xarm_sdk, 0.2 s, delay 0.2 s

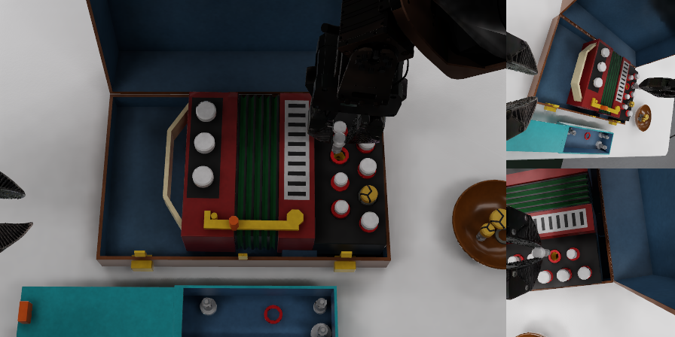R 482 -75 116, 0 2 -100, -10 -100 -2, 14. L 379 249 153, 23 -69 -68, -95 -32 0, 29. Camera 159 0 861, 36 2 -93, 3 -100 -1
right.set_servo_cartesian([482.5, -75.5, 115.8, -179.0, 0.3, -5.5])
right.set_gripper_position(125)
left.set_servo_cartesian([379.2, 248.6, 153.2, 179.9, -46.8, -71.1])
left.set_gripper_position(261)

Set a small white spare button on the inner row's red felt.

right.set_servo_cartesian([485.5, -81.1, 107.0, -180.0, -0.2, -5.4])
right.set_gripper_position(0)
left.set_servo_cartesian([379.8, 249.1, 154.2, 179.6, -47.1, -70.9])
left.set_gripper_position(266)
